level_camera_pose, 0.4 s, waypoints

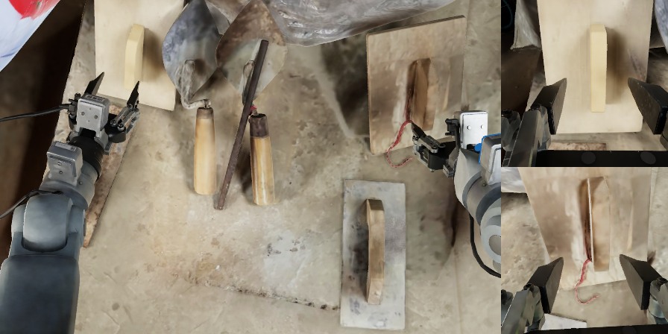R 289 1031 420, -16 66 74, 99 7 15, 57. L -217 1049 505, 22 32 92, 97 5 -25, 59. Camera 1189, 0 95 32, 100 0 0
R572758355484566574599507515057 L446762376522532592597505475059

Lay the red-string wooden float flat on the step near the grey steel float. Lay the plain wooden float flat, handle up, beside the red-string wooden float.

R575757359483560578598506517058 L447764378522531592597505476059
